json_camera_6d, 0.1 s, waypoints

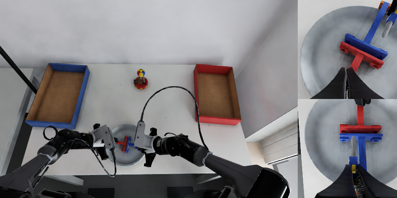R -29 201 766, -54 30 78, 17 -88 45, 9. L -147 176 787, 59 17 79, 35 82 -45, 5. Camera 850, 3 -48 -87
{"right": {"position": [-0.029, 0.201, 0.766], "rotation": [-0.821, -0.378, -0.427, 0.169, -0.876, 0.452], "gripper": 0.009}, "left": {"position": [-0.147, 0.176, 0.787], "rotation": [0.723, -0.541, -0.429, 0.351, 0.823, -0.447], "gripper": 0.005}}

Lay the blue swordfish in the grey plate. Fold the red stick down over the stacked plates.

{"right": {"position": [-0.027, 0.222, 0.781], "rotation": [-0.842, -0.372, -0.391, 0.160, -0.864, 0.478], "gripper": 0.000}, "left": {"position": [-0.154, 0.179, 0.793], "rotation": [0.751, -0.525, -0.400, 0.350, 0.831, -0.433], "gripper": 0.005}}
